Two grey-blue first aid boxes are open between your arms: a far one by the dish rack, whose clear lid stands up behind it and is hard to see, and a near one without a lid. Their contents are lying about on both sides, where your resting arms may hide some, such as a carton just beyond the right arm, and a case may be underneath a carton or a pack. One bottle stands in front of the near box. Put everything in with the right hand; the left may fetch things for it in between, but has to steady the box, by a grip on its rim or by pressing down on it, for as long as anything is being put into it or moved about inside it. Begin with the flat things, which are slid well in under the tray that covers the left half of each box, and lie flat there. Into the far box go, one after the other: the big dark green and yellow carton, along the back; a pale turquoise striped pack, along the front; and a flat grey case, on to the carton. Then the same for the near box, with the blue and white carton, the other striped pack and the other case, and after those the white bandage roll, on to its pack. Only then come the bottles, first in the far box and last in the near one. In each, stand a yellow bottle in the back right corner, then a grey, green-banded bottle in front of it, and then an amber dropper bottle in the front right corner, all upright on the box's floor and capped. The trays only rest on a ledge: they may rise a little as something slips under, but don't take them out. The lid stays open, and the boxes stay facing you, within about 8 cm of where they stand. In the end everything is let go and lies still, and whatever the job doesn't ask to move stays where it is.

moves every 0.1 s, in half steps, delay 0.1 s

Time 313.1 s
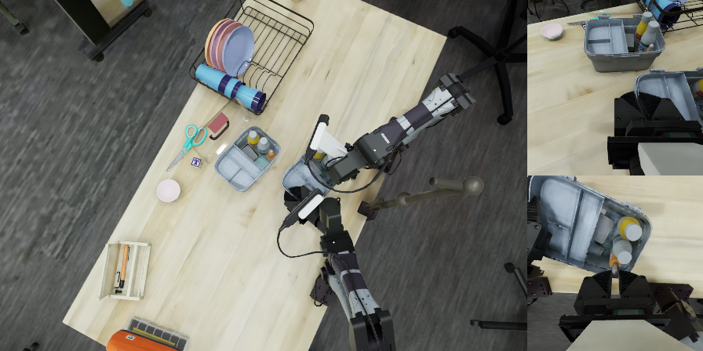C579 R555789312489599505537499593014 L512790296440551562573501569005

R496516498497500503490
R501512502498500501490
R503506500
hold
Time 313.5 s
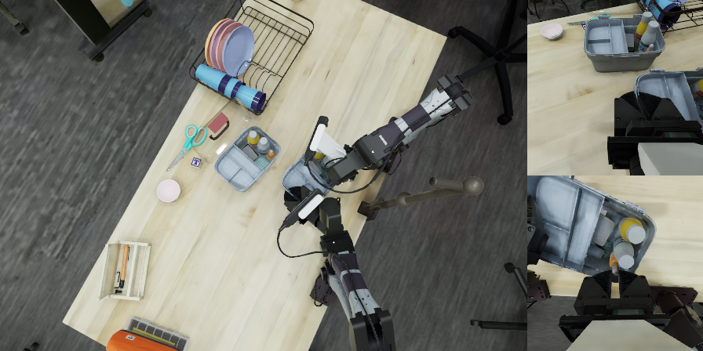C579 R555792312488599505537500593014 L512790296440551562573501569005

hold
hold
hold
hold
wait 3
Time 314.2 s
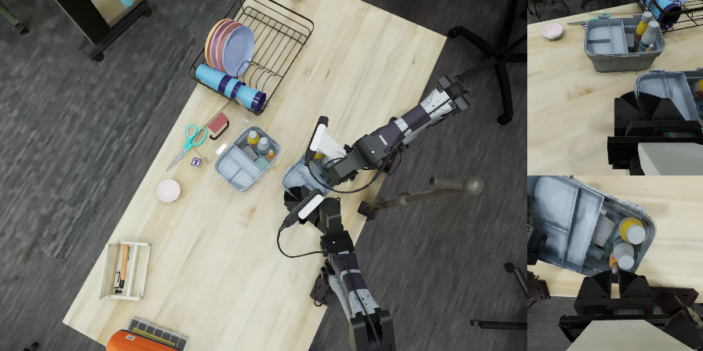C579 R555792312487599505537500593014 L512790296440551562573501569005

hold
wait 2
R501500502502498499514
R501500502502498499506
hold
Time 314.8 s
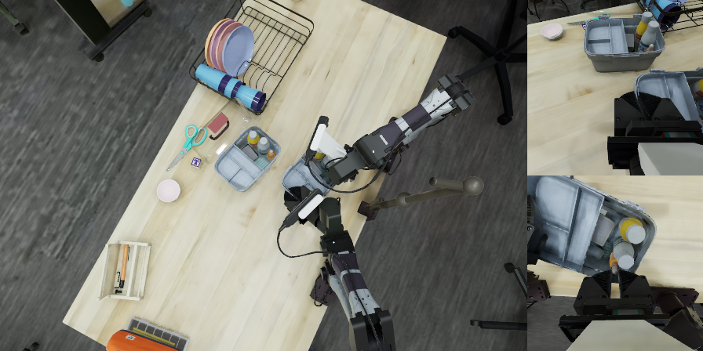C579 R555791312487599504537501593023 L512790296440551562573501569005

hold
hold
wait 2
R509488508503500495500
R519474513506500492500
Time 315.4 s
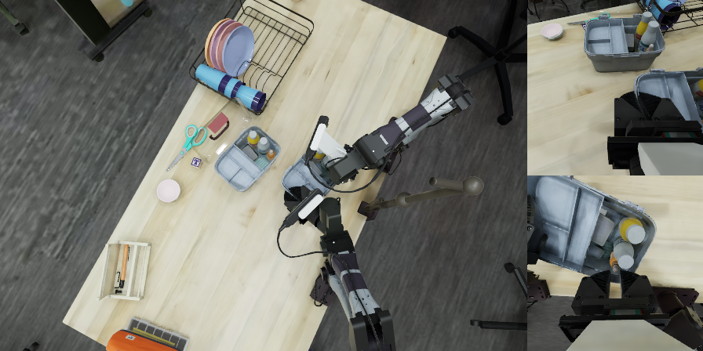C579 R555791312487599504537501593020 L512790296440551562573501569005

R519450513505500490500
R512432508505500493500
R499420508503498503500
R492420512502494511500
